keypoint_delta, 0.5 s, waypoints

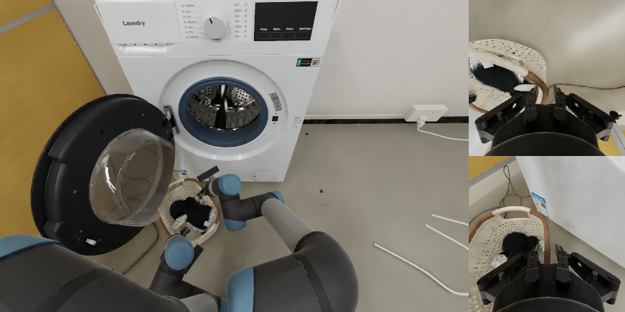R -159 835 450, -46 81 36, 75 13 65, 35. L -261 834 221, -35 87 34, -58 8 -81, 35. Camera 981, -2 79 61, 100 3 0

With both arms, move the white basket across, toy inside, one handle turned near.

R497506503515502512486497487 L497506503512498516490501485
